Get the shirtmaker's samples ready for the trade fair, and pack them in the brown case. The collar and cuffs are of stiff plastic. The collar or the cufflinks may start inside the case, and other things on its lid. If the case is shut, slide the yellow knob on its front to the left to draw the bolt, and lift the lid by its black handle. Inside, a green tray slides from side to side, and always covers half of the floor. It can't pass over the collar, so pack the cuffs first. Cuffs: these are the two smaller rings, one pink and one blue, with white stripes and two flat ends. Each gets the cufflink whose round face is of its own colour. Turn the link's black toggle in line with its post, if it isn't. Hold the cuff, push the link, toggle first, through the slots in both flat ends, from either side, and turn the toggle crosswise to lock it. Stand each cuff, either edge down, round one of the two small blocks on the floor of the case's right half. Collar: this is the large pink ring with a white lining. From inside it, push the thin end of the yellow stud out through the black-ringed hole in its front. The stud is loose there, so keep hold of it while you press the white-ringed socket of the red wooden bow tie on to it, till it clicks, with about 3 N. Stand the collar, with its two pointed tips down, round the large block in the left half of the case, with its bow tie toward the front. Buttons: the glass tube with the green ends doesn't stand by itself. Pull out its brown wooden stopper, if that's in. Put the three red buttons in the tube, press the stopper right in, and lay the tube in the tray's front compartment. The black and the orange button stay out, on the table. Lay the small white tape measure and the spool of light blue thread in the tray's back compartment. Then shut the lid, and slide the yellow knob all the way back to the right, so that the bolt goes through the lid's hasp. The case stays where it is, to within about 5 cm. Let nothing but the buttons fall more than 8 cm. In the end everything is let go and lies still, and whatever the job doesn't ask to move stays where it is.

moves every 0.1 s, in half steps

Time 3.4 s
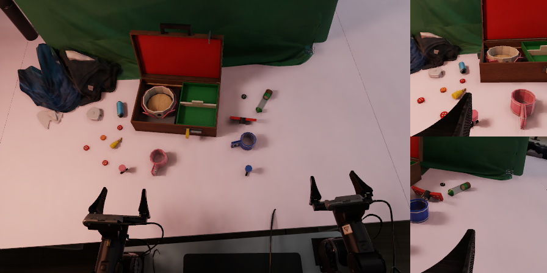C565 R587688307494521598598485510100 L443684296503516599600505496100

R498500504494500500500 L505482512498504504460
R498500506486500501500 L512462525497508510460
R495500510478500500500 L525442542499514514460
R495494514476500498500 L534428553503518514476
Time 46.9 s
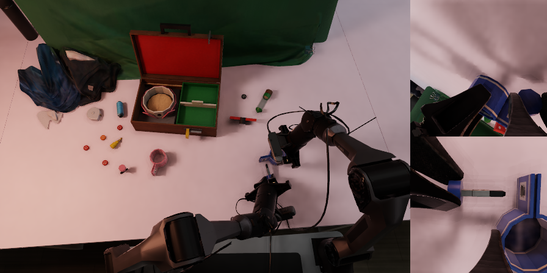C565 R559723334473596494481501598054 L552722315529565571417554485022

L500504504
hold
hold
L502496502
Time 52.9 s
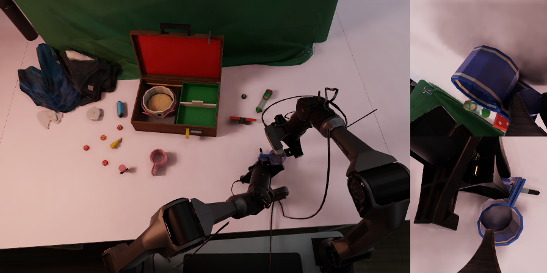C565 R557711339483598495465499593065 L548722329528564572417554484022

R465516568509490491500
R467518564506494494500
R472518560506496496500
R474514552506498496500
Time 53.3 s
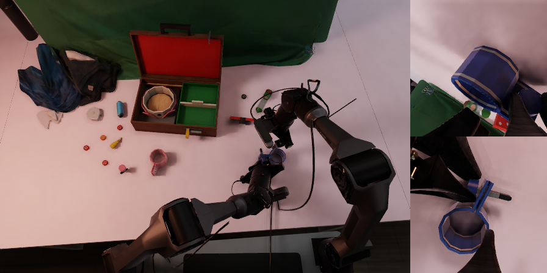C565 R552715347487599495459499591065 L548722329528564571417554484022

R483506537506500498500
R486508529
R486512525506502500500
R486514523506500498500
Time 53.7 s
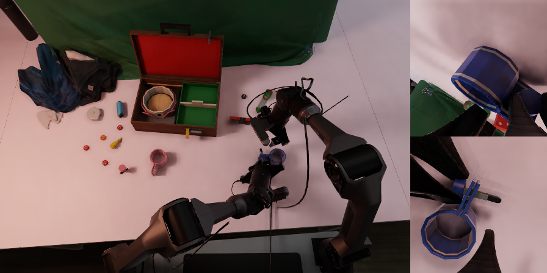C565 R551718350489599495457500590065 L548722329528564571417554484022

R486512525506500500500
R486506527508502501500
R490506521508504503500
R491506513510504503500
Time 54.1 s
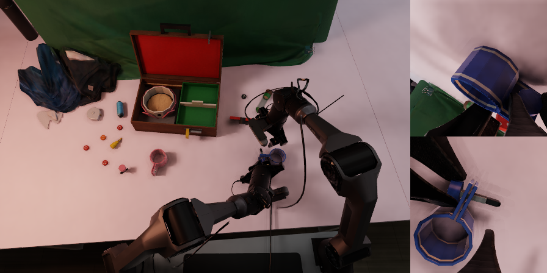C565 R550720350490599494456501590065 L548722329528564571417554484022

R493506510510504503500
R493504508508504503500
R493496512508504503500
R493492514508504503500
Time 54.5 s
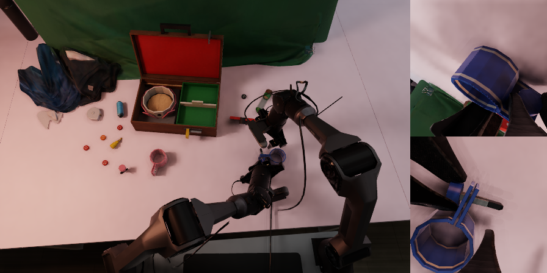C565 R550722350490599495456500590065 L548722329528564571417554484022

R493492514508504503500
R493492514508504503500
R493492514508504503500
R493490514508504503500
R493490514508504503500
R495492512506502502500
R495492510
R495492510
R495492510506502502500
R495492512506502502500
R495492512506502502500
R495492510
R495492510
R495492510
R495492510
R495492510
R495492510
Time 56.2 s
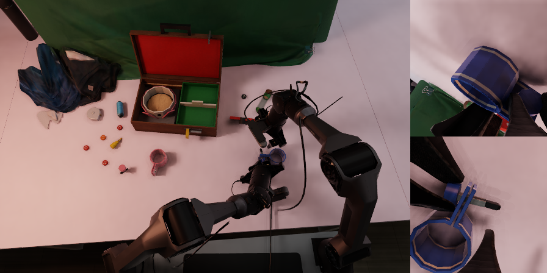C565 R550722351489599496457499590065 L548722329528564571417554484022

R497494508
R498496506
R498498504
hold
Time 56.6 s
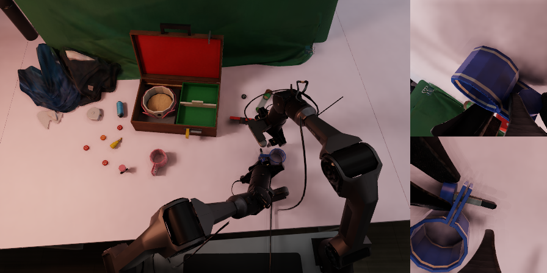C565 R549721351489599498457497590065 L548722329528564571417554484022

hold
R496504500
R494508500
R492512497
R490516495500502498500
R490518493
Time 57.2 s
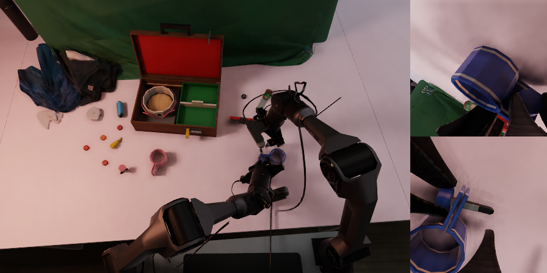C565 R548722351489599499457496590065 L548722329528564571417554484021

R490520493
R496520496
R494518494
R490516493
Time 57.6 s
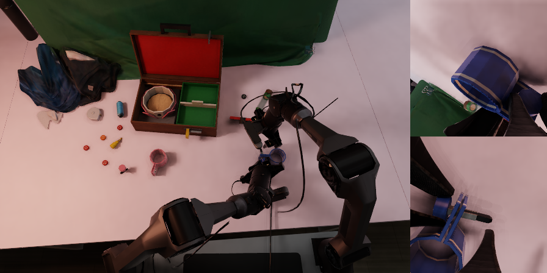C565 R546723351489599500457496590065 L548722329528564571417554484021

R487514491
R487512491
R486510493
R484510493
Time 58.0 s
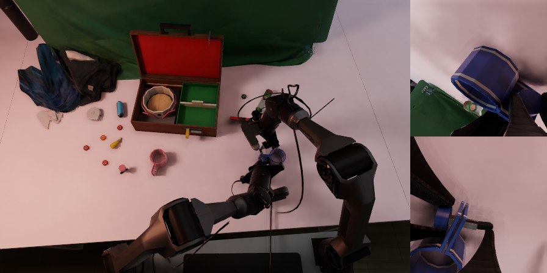C565 R544723350489599499457496590065 L548722329528564571417554484021

R488508495
R488508493
R489508491
R487508489
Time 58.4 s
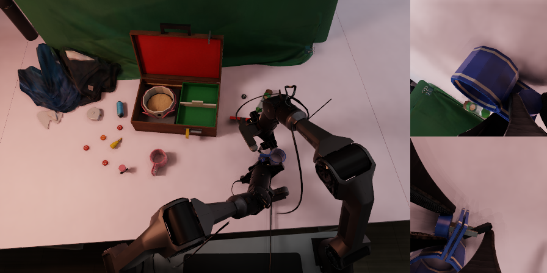C565 R542723349489599499457496590065 L548722329528564571417554484021

R491508485
R497508480
R502506478
R501504484
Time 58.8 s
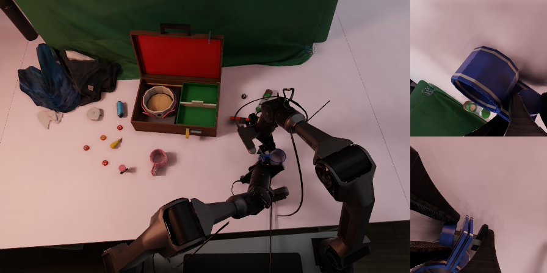C565 R542724347489599500457496590065 L548722329528564571417554484021

R501502482
R501502480
R501504480
R501504482
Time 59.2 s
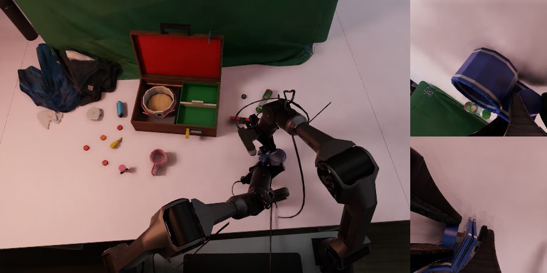C565 R542724346489599501457494590065 L549722329528564571417554484021

R501506486
R501506486494500498500
R501506486494500498500
R501500490494500498500
R501496492494500498500
R500490496494500498500
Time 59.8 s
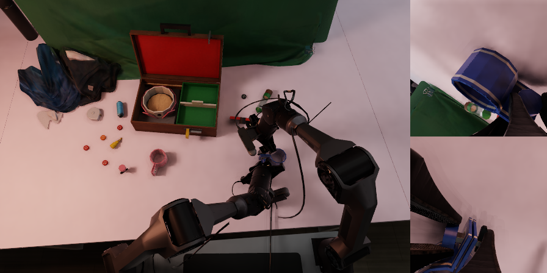C565 R542723346489599501458495590065 L549722329528564571417554484021

R500486498494500500500
R500486502
R500486506
R500488506
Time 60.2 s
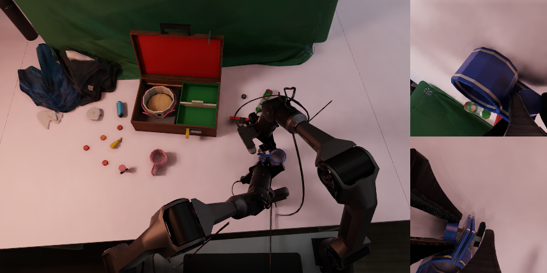C565 R541721347489599500457495590065 L549722329528564571417554484021

R500488506
R502490506
R503488508
R503490510
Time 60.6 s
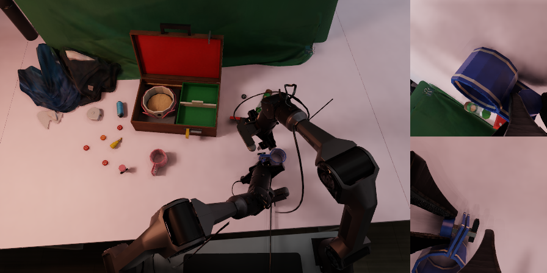C565 R540718348489599500457495590065 L549722329528564571417554484021

R505490510
R507492511
R507494509
R508500507
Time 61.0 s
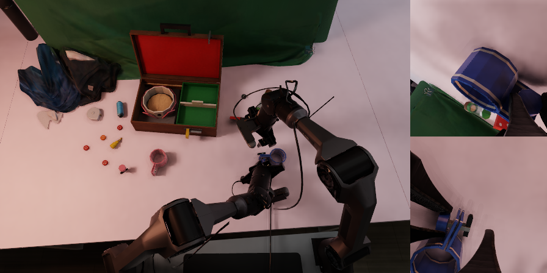C565 R540716349488599500457495590065 L549722329528564571417554484021

R508504503
R508506501
R508506501
R508506501
R508506501
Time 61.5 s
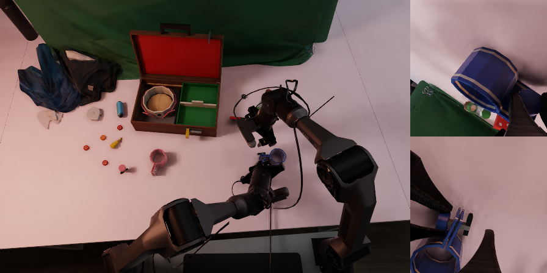C565 R541716350489599499457496590065 L549722329528564571417554484021

R506504502
hold
hold
hold
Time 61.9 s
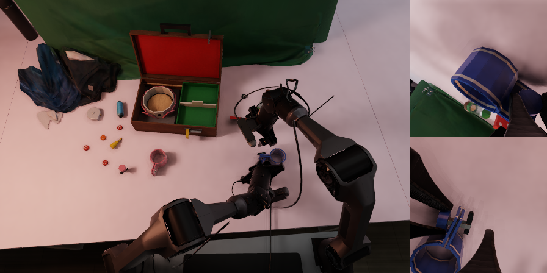C565 R541717350489599499457497590065 L548722329528564571417554484021

hold
R500500500500500498494 L500500500500500502514
R500500500500500500494 L502500500500500502509
R500500500500500500488
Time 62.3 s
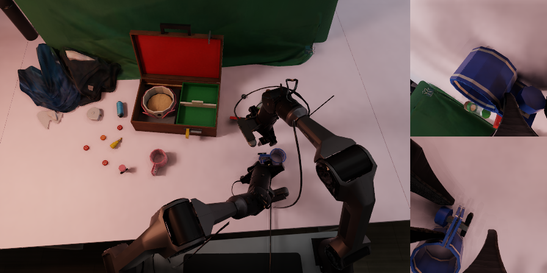C565 R541717350489599498457497590058 L548722329527564571416553485031

R498500500500500500488
R500500498500500500488
R500500500500500500491
R498500498500500500495
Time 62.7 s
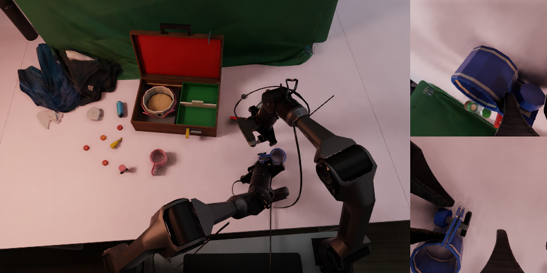C565 R541717350489599498457497590042 L548722329527564571417553484030

R500500498
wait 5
L495494490
L491484479
L468468470498496496500
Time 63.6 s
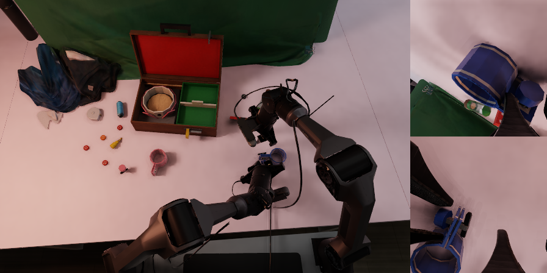C565 R541717350489599498457497590042 L548721328527564572417553484030

L448456464498490494500
L452462470498490494500
L443466484499484490500
L431468489497480486500
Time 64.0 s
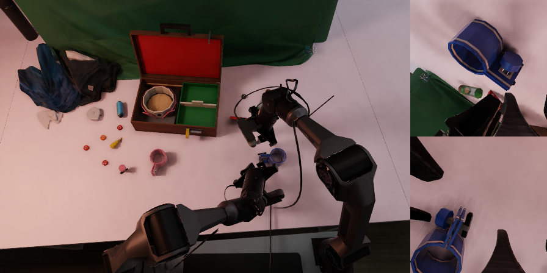C565 R541717350489599498457497590042 L540714324525564573420556478030

L418466492497476484500
L438474497499482488500
L438474501499480488500
L430472499499478486500
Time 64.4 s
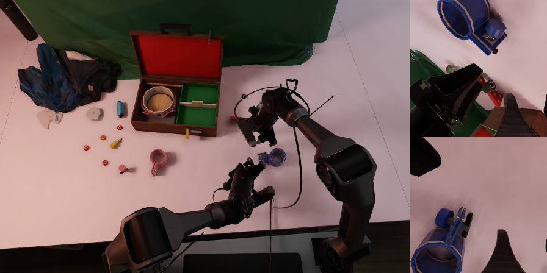C565 R541717350489599498457497590042 L530709324522563575428562469030

L416466498499474484500
L410466499497472482500
L410466499497470482500
L414470498497470482500
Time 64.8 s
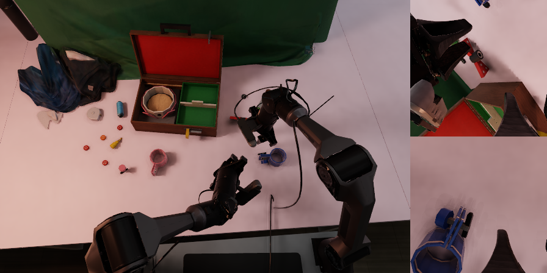C565 R541717350489599498457497590042 L517703324516561577440568459030

L414472496497470482500
L412474496495468480500
L418478496495470482500
L416478496495470482500
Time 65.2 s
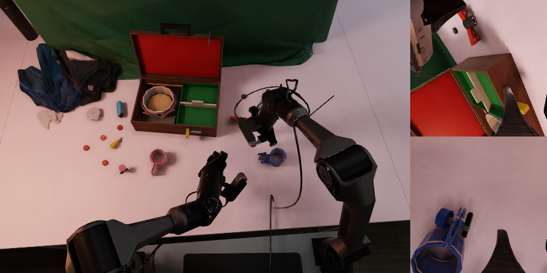C565 R541717350489599498457497590042 L504697324510561579455573449030

L414476494497468480500
L422480494497472482500
L420480494497470482500
L416480492495468480500
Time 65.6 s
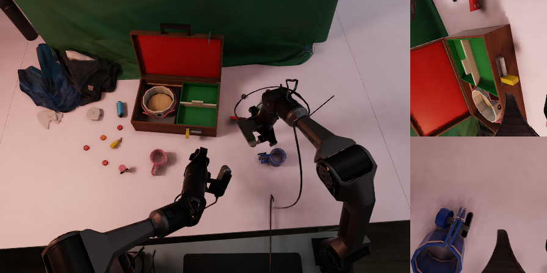C565 R541717350489599498457497590042 L492692324503561579471577442030

L426484493495472482500
L424484492495470482500
L420484492495468480500
L432488491497472484500
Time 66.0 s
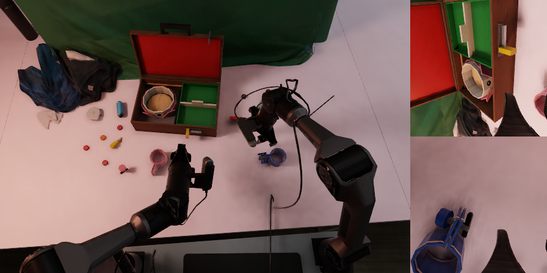C565 R541717350489599498457497590042 L480688324497562578490578438030

R493488487500504504500 L428488491495470484500
R484476473499508508500 L423486490495468480500
R486478475499508508500 L436490491495474484500
R470472466499512512500 L442492492497476486500
